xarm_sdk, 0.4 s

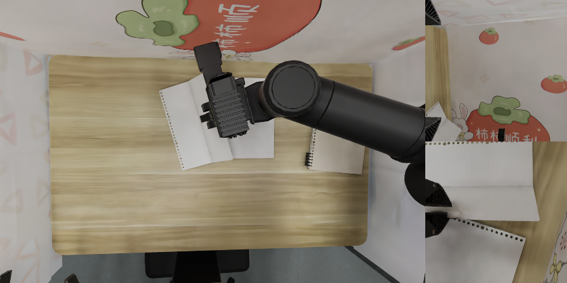R 352 -64 98, 0 0 -100, 28 -96 0, 9. L 65 281 277, 99 -11 -13, -11 -99 0, 108. Camera 304 -6 699, -3 -7 -100, 0 -100 7
right.set_servo_cartesian([351.6, -64.0, 97.6, -179.9, -0.2, 16.2])
right.set_gripper_position(68)
left.set_servo_cartesian([64.7, 280.8, 277.0, 179.1, -82.5, -5.3])
left.set_gripper_position(850)

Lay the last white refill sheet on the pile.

right.set_servo_cartesian([352.3, -165.4, 96.7, -180.1, -0.2, 0.2])
right.set_gripper_position(0)
left.set_servo_cartesian([64.8, 280.8, 277.1, 179.1, -82.5, -5.4])
